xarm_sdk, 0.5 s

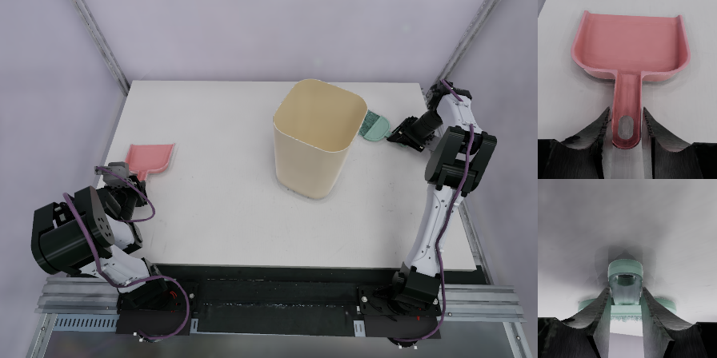R 520 -391 12, 13 19 -97, -78 62 1, 24. L 312 417 51, 97 8 -23, 9 -100 1, 27. Camera -122 13 835, 50 2 -87, 2 -100 -1
right.set_servo_cartesian([519.9, -390.8, 11.9, 179.2, 13.3, -128.8])
right.set_gripper_position(208)
left.set_servo_cartesian([311.5, 417.5, 50.7, 177.8, -76.8, 7.3])
left.set_gripper_position(235)

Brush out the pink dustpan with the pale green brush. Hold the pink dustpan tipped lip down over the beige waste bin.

right.set_servo_cartesian([531.4, -386.1, 100.0, 188.8, 16.7, -119.0])
right.set_gripper_position(0)
left.set_servo_cartesian([312.4, 400.7, 130.4, 171.8, -77.3, 6.7])
left.set_gripper_position(0)
